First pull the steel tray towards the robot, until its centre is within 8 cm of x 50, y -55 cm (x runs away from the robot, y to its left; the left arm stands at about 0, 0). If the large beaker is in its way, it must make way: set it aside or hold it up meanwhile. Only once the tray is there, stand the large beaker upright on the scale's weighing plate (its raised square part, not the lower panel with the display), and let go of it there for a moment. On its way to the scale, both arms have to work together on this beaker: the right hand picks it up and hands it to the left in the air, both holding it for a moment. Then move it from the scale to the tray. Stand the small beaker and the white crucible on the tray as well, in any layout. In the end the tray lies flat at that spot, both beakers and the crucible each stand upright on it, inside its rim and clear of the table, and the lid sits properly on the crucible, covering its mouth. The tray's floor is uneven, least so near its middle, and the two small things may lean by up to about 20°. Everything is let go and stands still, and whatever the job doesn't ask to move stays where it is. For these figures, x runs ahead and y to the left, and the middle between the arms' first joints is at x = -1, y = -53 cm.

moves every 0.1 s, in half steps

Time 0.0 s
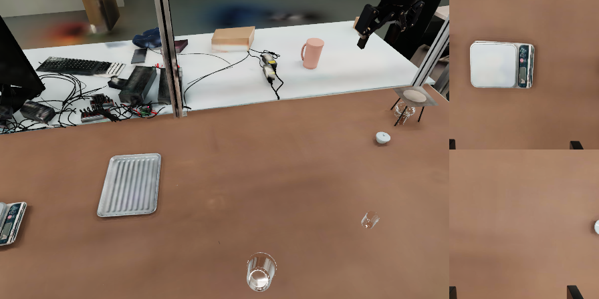C547 R600590423500600510596497529088e626534299 L340580360503600493598499522088e364535252

R488512482501494502500 L518518500504508503460
R478522462501488502500 L533536498506516506460
R470530448502484504500 L546552498507522510460
R472530447505484504500 L543552495507522510460
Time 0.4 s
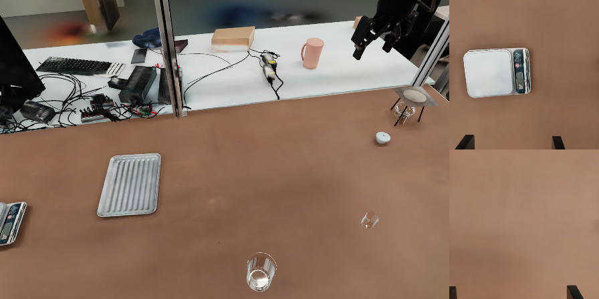C547 R595594415498599510593498538088e627532292 L348587360498600496600503509058e368533245

R471532450505484504500 L542552498509522509460
R470534448502484504500 L543552495509522509466
R467530447502484504500 L544552497509522509476
R471530450503486505500 L544552497507522510486
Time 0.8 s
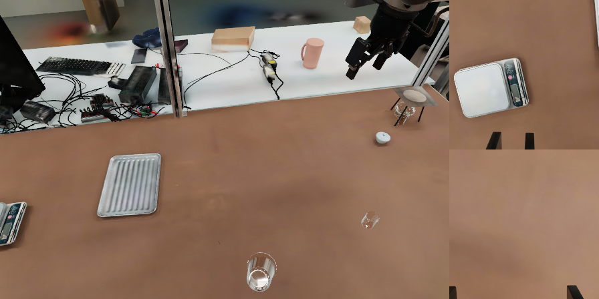C547 R589601405494599511588500548088e629531282 L357598360492600503599508493020e372531237

R472532447505486504500 L542552498507522510500
R470532448503484505500 L544550497509522509500
R468532449503484505500 L541550496509522509500
R471530450502484504500 L541550496509522509500
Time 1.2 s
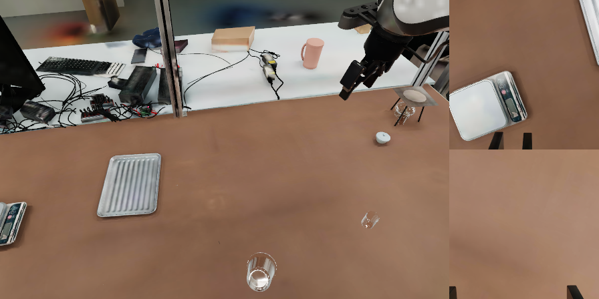C547 R583606395490599512582502557088e631530274 L365607359488599509597514479019e374530232

R470530448504484503500 L545550499509522509500
R468530449503484505500 L545550499509522509500
R471532450503484505500 L543550495507522510500
R473532449502484504500 L544550497507522510500
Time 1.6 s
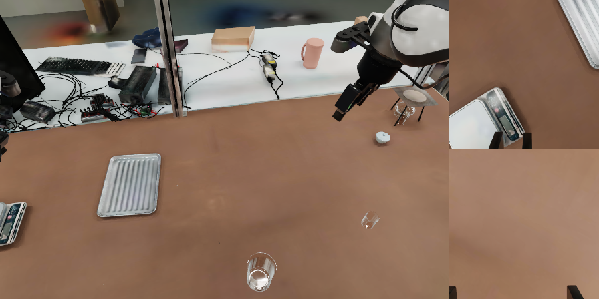C547 R576614383486598511573503568088e634531266 L376619359483597518590522463019e376530229

R470530448504484503500 L543548500508522507500
R467530447503484505500 L543548500508522507500
R471530450503486505500 L542550498509522509500
R471530450503486505500 L546550496509522509500
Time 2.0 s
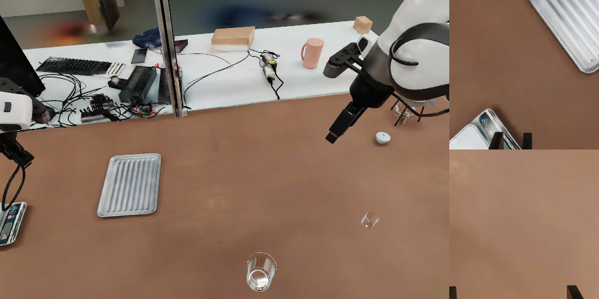C547 R569620373482598511565503576088e637532261 L386629359482595526581530449019e378530229

R468530449505484504500 L545550499509522509500
R470532448503484505500 L543550500509522509500
R470532448502484504500 L546552501509522509500
R471530450502484504500 L546552501508520507500
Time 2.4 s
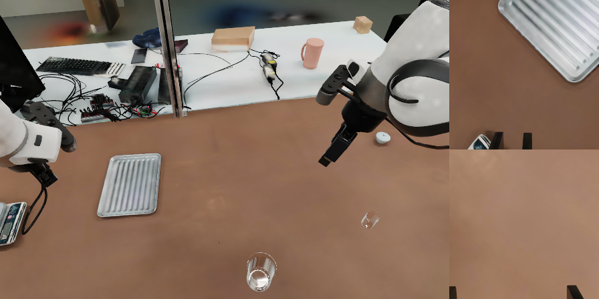C547 R564626363479597510556503582088e640532257 L394638358481592534571537440019e378530230

R468528449503484505500 L544548502508520507500
R470530448503484505500 L544550502508522507500
R471532450503484505500 L545552499509522509500
R469530451502486504500 L544550502509522509500
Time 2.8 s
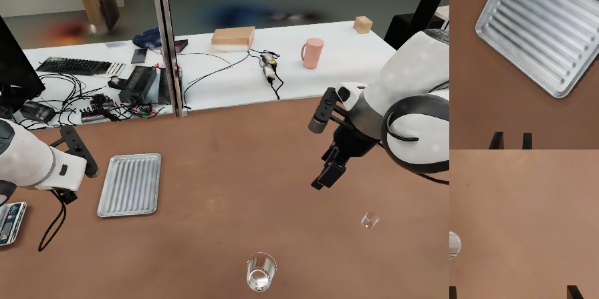C547 R557633351475596509545504589088e643533254 L405650358482589543556545430019e379531237

R469530451502486504500 L545548503509522509500
R470530448505484504500 L545550503508522507500
R470530448503484505500 L544552502508522507500
R472530447503484505500 L545550503508522507500
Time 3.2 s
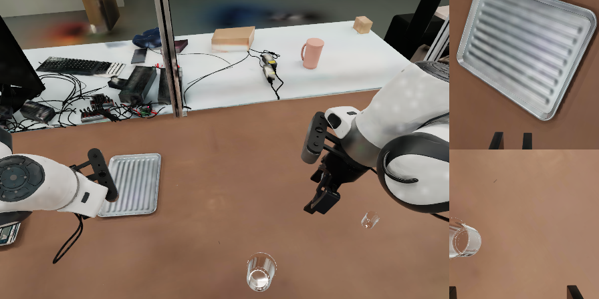C547 R550639340472596507534503594088e646534254 L414660358485585550541551425019e378534247

R468528449502484504500 L542552502509522509500
R469530451502484504500 L540554503509522509500
R469532451502484504500 L530560502509522509500
R467532452503486505500 L525562505510524506500
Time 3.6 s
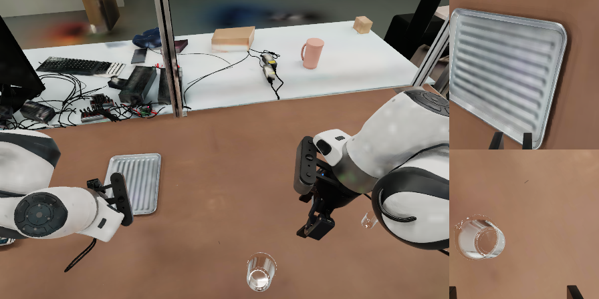C547 R544645330469595505522502598088e646534256 L422672358489581557524558422019e377538259

R468532449503486505500 L518566504510524506500
R468532449503484505500 L516566505508522507500
R470534452502484504500 L509560504508520507500
R469534455502484504500 L505554504508518507500
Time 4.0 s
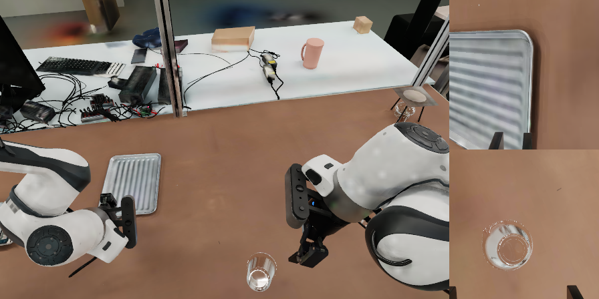C547 R538651320466594503512501599088e646533259 L425684358494578562510562422019e377544269

R481522474502492504500 L499530503506510503500
R485522485502492504500 L504510503
R486528487501490502500 L504494503
R482534483499490503500
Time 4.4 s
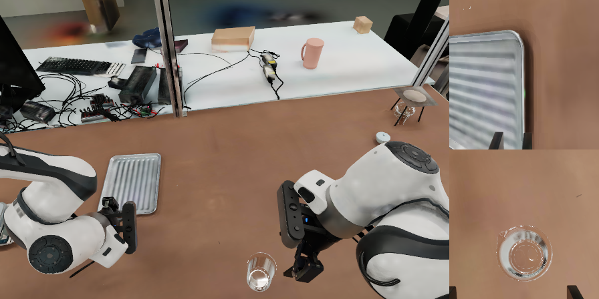C547 R534658314465594501503500600088e641531264 L425688358495576565505565424019e377546273

R485522492501494502500
R490514498501496502500
R492514498501496502500
R495518498499496503500
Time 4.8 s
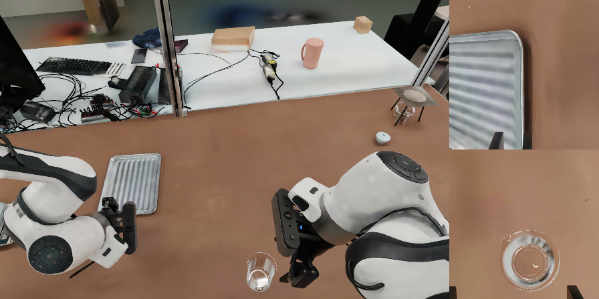C547 R532661313464593500499500600088e637531268 L425688358495576564505565424019e377546272

R493514499501496502500
R493512499501496502500
R493514499
R496514500501496502500
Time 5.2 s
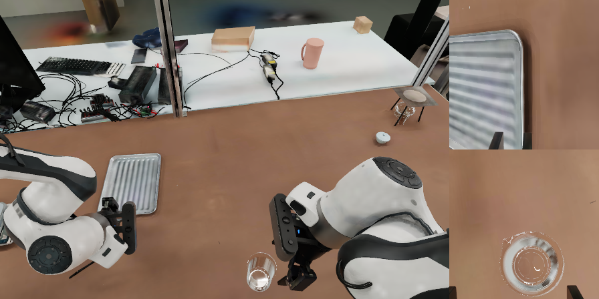C547 R532664313463593499497499600088e634530271 L425688358495576565505565424019e377546272

R496506502
hold
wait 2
L502504504
L501510506
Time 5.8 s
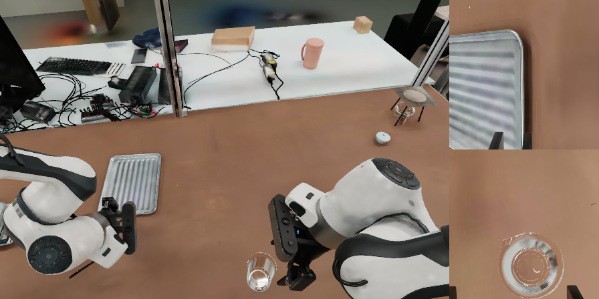C547 R531665313463593499496499600088e633530272 L425688358495576565505565424019e377546273

L500512509
L501514511
L502512512
L503510510
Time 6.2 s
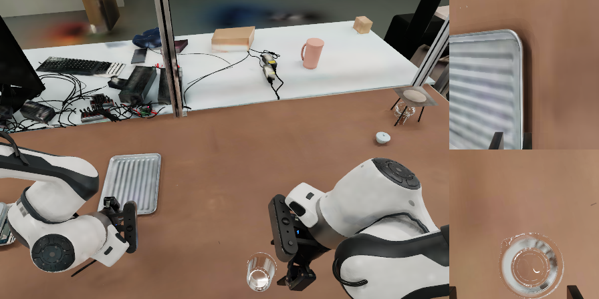C547 R531665313463593499496499600088e633530272 L425690360495576564505565424019e377548275

L500512509
L501512511
L501512511500498500500
L502514508
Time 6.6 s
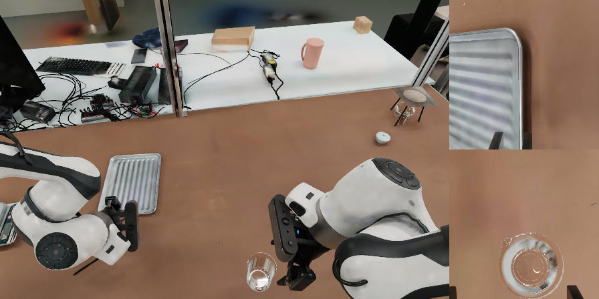C547 R531665313463593499496499600088e633530272 L424692361495576564506564424019e377550277

L502514508
L502514508
L502514508
L502516504
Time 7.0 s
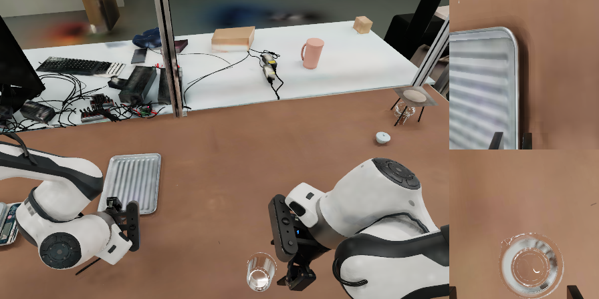C547 R531665313463593499496499600088e633530272 L424695362495577564506564424019e376551279

L502512504
L502514504
L502514504
L503514501
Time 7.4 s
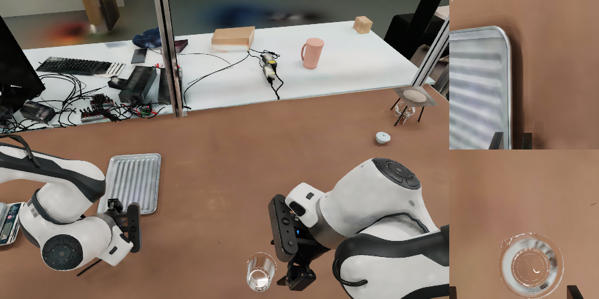C547 R531665313463593499496499600088e633530272 L424697362495577564506564424019e376553281

L503514501
L502512504
L501512502
L500500500
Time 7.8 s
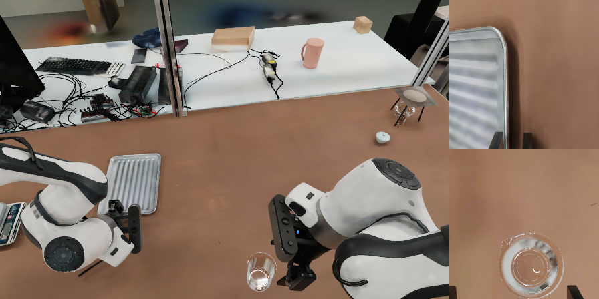C547 R531665313463593499496499600088e633530272 L425698363495576565506565424018e376554282

L500500500
hold
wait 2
R494518510 L498498510
R489538517 L500498521
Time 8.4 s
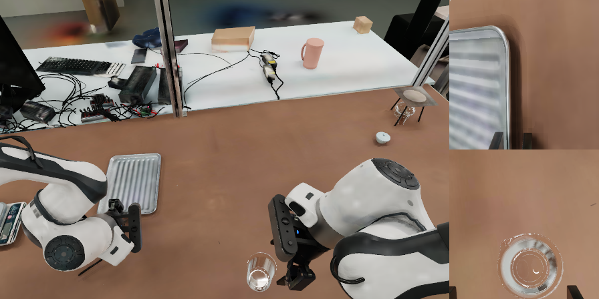C547 R531665313462593499496499600088e632530272 L424698363495576565506565424019e376554282

R484556525 L498500526
R480556522 L500504525
R477550512 L499506512500500500482
R477552503 L502506499500500500482
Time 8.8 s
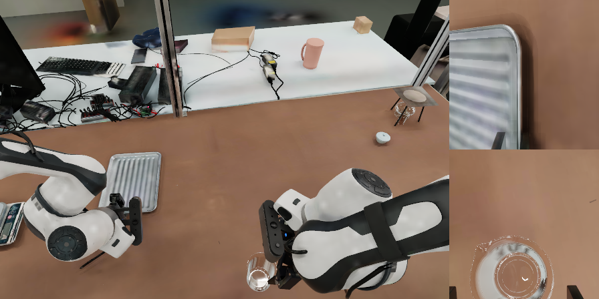C547 R527678317463593499496499600088e614532279 L424698367495576564506565424010e376555283

R479544500 L502506495500500500485
R482534500 L502504499502500499495
R489514501 L502504499502500499495
R497504499 L502504499500500500495
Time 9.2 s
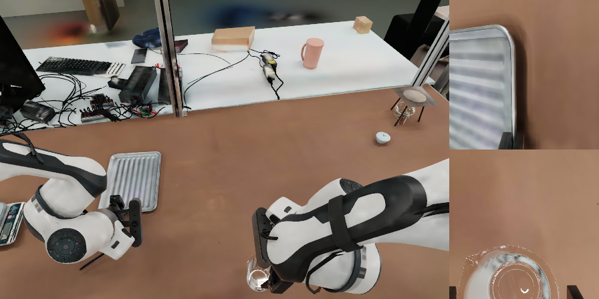C547 R525684317463593499496499600088e605535281 L424698367495576565506565424006e376555283

R500500500498500501460 L502504499
R500500500498500501460 L502504499
R500500500500500500460 L501504497
R499500498500500500460 L501504497
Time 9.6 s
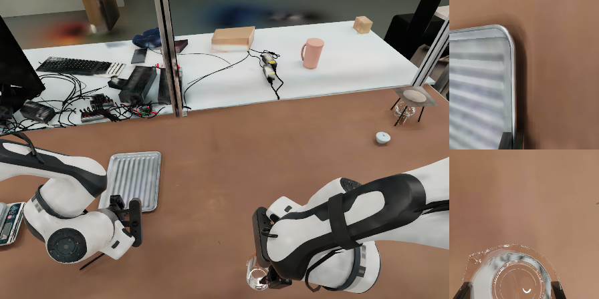C547 R525684317462593499496499600065e607535281 L424698367495576565506565424006e376555283

R499470498499500498460 L501504497
R501440502499502498460 L501504497
R504448498498500501460 L501504497
R508454498498500501460 L501504497
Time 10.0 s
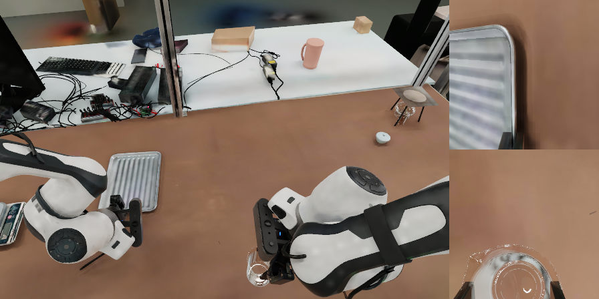C547 R525674317462592499496500600064e617532279 L424698367495576565506565424006e376555283

R500452509 L501504497
R496426509 L501504497
R504450500 L501504497
R499462514 L501504497
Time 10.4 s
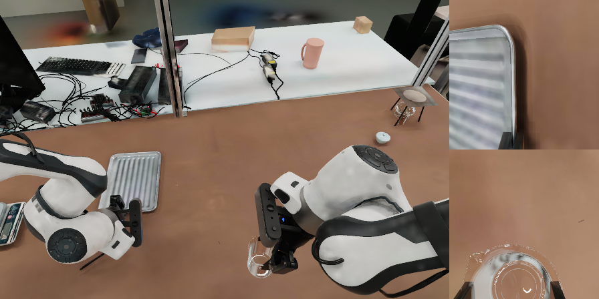C547 R524663319462592499496500600064e628530276 L424698367495576565506565424006e376555283

R488458529501498497490 L501504497
R489460526 L501504497
R493468529499496498490 L501504497
R484478538 L501504497
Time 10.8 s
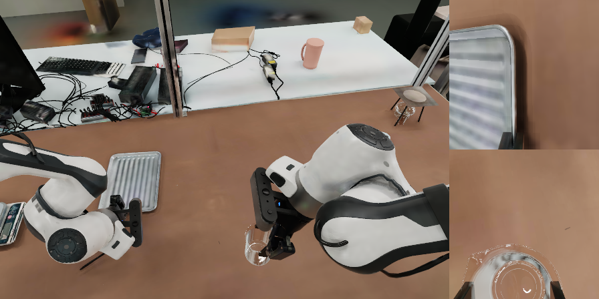C547 R523657323463593499494499600064e630530275 L424698367495576565506565424006e376555283

R474472562500494500490 L501504497
R475476563497494499490 L501504497
R476486561497494499490 L501504497
R474486562500494500490 L501504497
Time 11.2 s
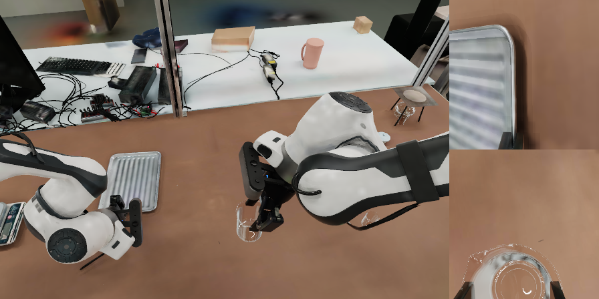C547 R517651337463593497490500600064e624531280 L424698367495576565506565424006e376555283

R473486564500494500490 L501504497
R475488563 L501504497
R474486562499494498490 L501504497
R474486562500494500490 L501504497
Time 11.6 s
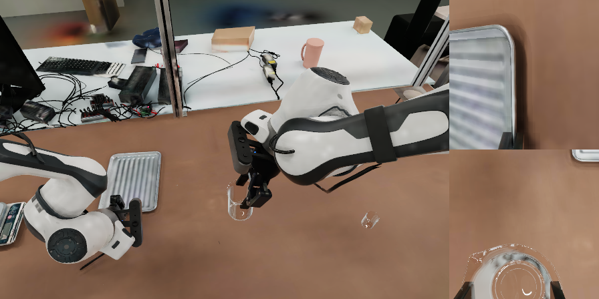C547 R512648350463593496487499599064e617532285 L424698367495576565506565424006e376555283

R474484562498494501490 L501504497
R475486563498494501490 L501504497
R474486562499494498490 L501504497
R473486560499494498490 L501504497
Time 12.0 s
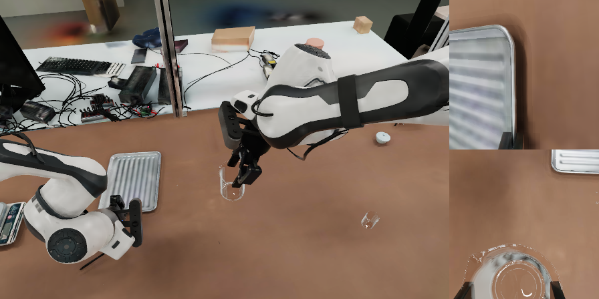C547 R507645363463593494483499599064e610535291 L424698367495576565506565424006e376555283

R483492536 L501504497
R487492532 L501504497
R489492531500498500490 L501504497
R483490536 L501504497
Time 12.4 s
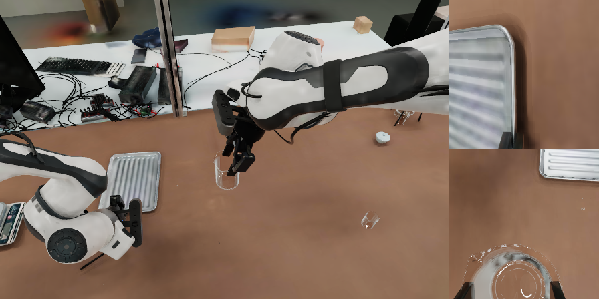C547 R504643370463593494482499598064e606537295 L424698367495576565506565424006e376555283

R489496526500496500490 L501504497
R492498520 L501504497
R493496517 L501504497
R492496518 L501504497
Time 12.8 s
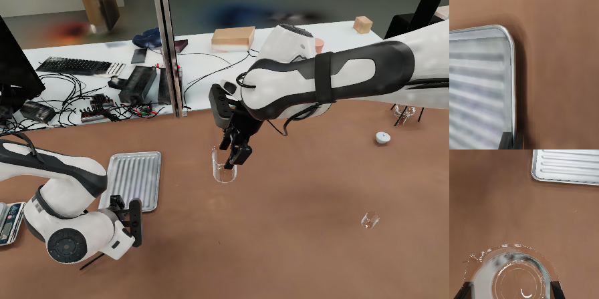C547 R502642374463593493480499598064e604539297 L424698367495576565506565424006e376555283

R492498515 L501504497
R495498512497498499490 L501504497
R496496514 L501504497
R495496516 L499504498
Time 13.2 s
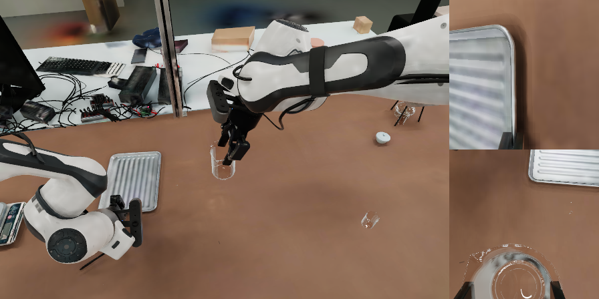C547 R501642377464593492480500598064e602540299 L424698367495576565506565424006e376555283

R494498510 L501504497
L501504497
L501504497
L501504497
L499504498
L501504497
L501504497
L501504497
L501504497
L503500496
L506496494
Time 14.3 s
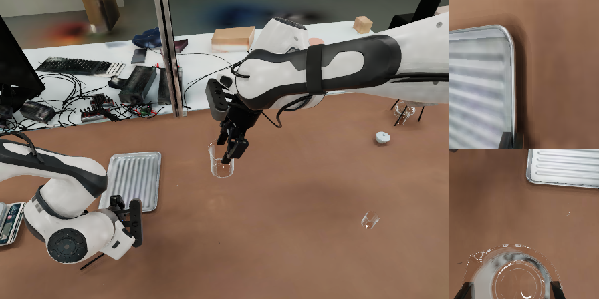C547 R501642378464593492479500598064e602540300 L425698367495576565506565424006e376555283

L528496485
L548496479
L561496474
L560496477
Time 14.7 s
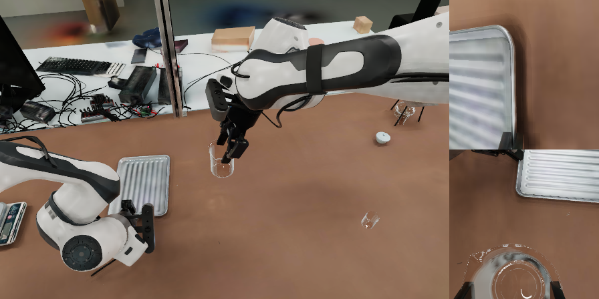C547 R501642378464593492479500598064e602540300 L435698362495577564506564424006e380555283

L557496479
L557496479
L561496479
L561496479
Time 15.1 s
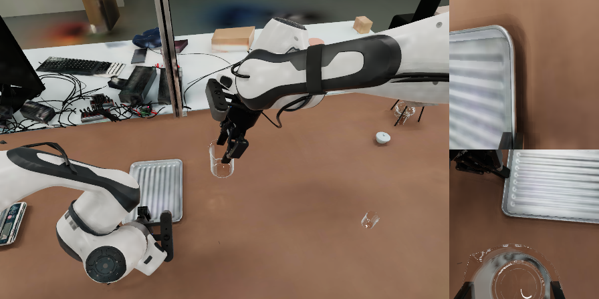C547 R501642378464593492479500598064e602540300 L447698357495577564506564424006e386556283

L561496479
L559496480
L559496480
L559496480
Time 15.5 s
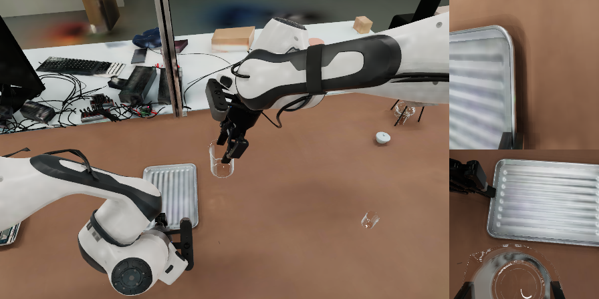C547 R501642378464593492479500598064e602540300 L460698351495577564506564424006e391558283

L559496480
L554496482
L536496490
L528498494
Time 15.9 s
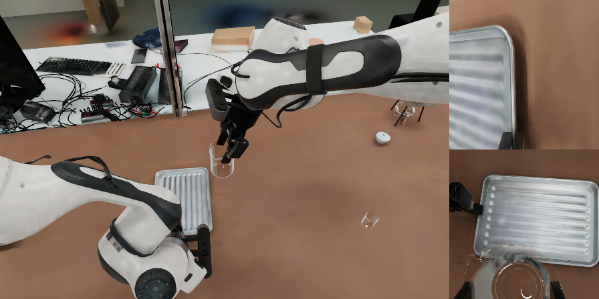C547 R501642378464593492479500598064e602540300 L470698347495576564506564424006e396561283

L524498494
L529498491
L523496492
L516496496
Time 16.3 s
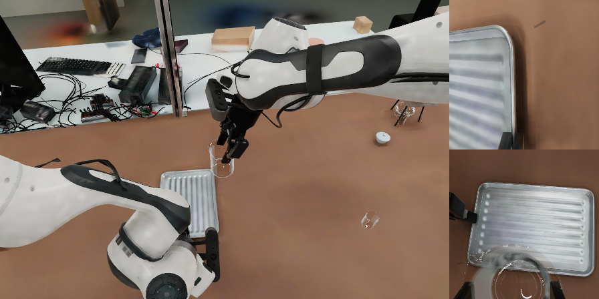C547 R501642378464593492479500598064e602540300 L475698345495576564506564424006e398562283

L511498499
L512500498
L516500496
L516502496
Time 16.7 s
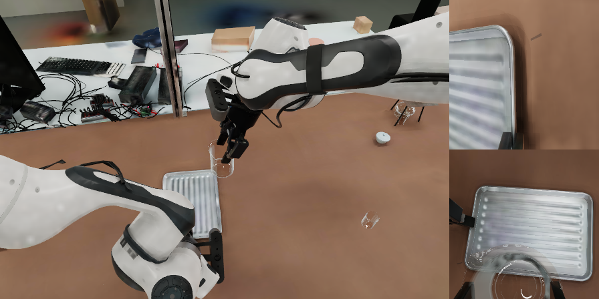C547 R501642378464593492479500598064e602540300 L477698345495576564506565424006e399563283

L512502496
L504502500
hold
hold
hold
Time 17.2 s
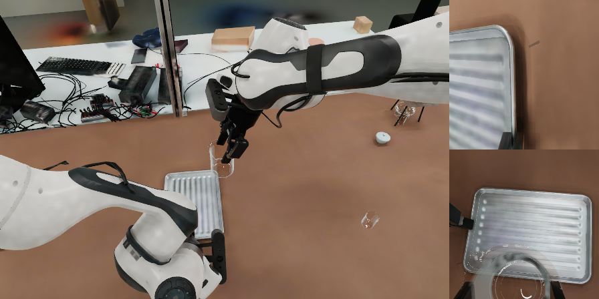C547 R501642378464593492479500598064e602540300 L478698345495576565506565424006e400563283

L499500503500500500516
L499496507500500500516
L500474491500500500523
L502450474499500498513
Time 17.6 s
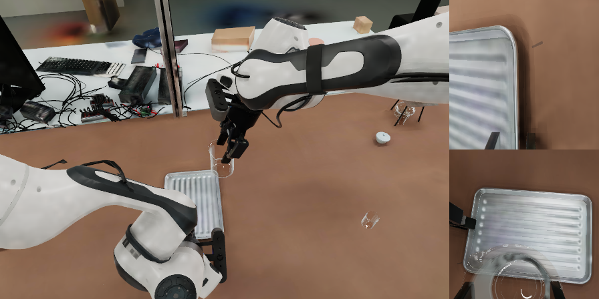C547 R501642378464593492479500598064e602540300 L478696344495577564506564424027e399561283

L496434484492504486506
L487432509488506473500
L473440535481508465500
L476444531480508467500
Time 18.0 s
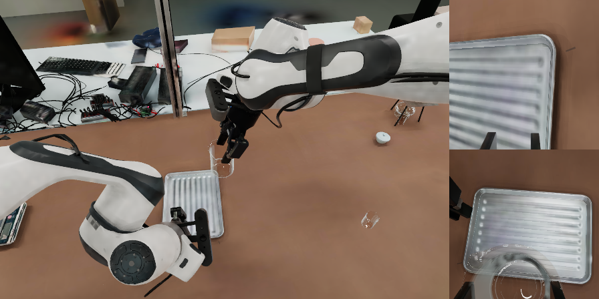C547 R501642378464593492479500598064e601541300 L476683346513582556515554417030e388552278

R479500495501498502490 L488442524483508468500
R459500490 L486440525483508468500
R442502488 L478444530483508468540
R441502491 L476446536483508468540
